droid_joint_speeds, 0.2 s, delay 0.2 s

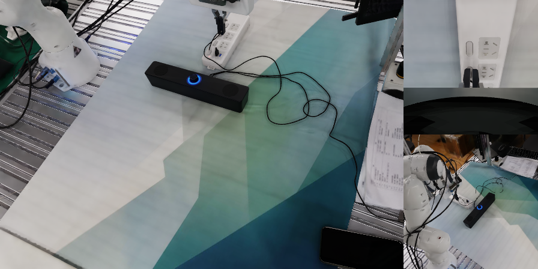R joints 17 20 18 -132 -25 142 10, 415 266 48, -1 -20 -98, 100 -1 0, 0. Camera 850 -445 779, -37 40 -84, 88 45 -17

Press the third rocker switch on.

[-0.11, -0.18, 0.01, -0.14, 0.07, 0.00, -0.16, 1.00]
